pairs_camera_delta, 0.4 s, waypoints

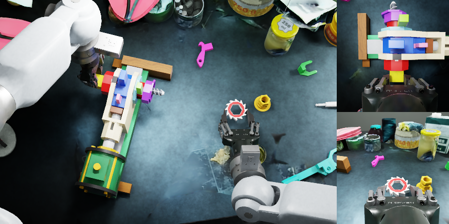R 182 -1 1295, -1 -67 74, 100 -1 1, 59. L -181 -81 1236, 2 33 94, -23 92 -32, 33. Camera 1278, 0 -31 -95

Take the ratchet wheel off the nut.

R: position x=-2 y=+5 z=+9 rotation rx=-0.1 ry=+0.1 rz=+0.1 grip=-41 | L: position x=+0 y=+0 z=+0 grip=-33
